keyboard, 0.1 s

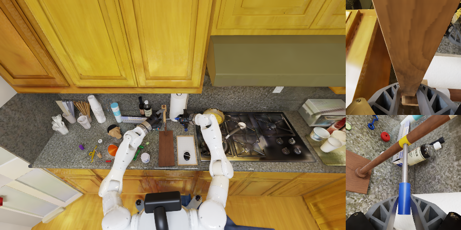R 26 896 781, -63 56 53, -5 -71 70, 14. L -76 765 742, 63 -1 78, 0 100 2, 17. Camera 1111, -1 74 68, 100 1 0

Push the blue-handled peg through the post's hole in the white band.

R> d3 r12 x14 L> x17
